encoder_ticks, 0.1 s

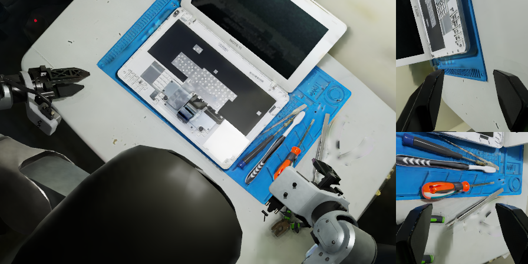R joints -21 -48 15 -41 -26 37 71, 250 -114 111, 39 42 -82, 90 1 43, 59. L joints 46 85 -6 19 44 -35 54, 119 324 58, 75 -39 -54, -49 23 -84, 48. Camera 106 5 728, 13 11 -98, 66 -75 0
1805,1507,2220,1577,1756,2473,2860,59,2573,3011,1983,2269,2551,1654,2665,48

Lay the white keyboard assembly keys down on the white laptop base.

1805,1507,2220,1577,1756,2473,2860,60,2608,2992,2030,2258,2548,1662,2656,50
